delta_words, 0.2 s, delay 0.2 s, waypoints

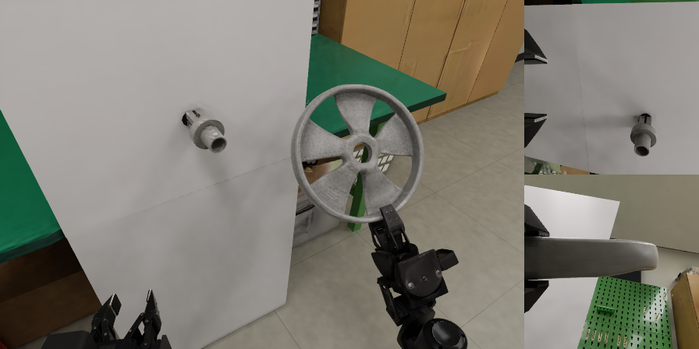R 251 543 549, -31 -72 62, -21 69 69, 38. L -199 507 312, -8 11 99, 99 -9 9, 50. Camera 559, 0 63 78, 100 0 0

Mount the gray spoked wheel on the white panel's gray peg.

R left 57 down 3 near 28 tipaway 4 ccw 1 tipleft 1 close 38 L right 22 up 26 away 18 tipnear 4 ccw 5 tipright 2 close 1
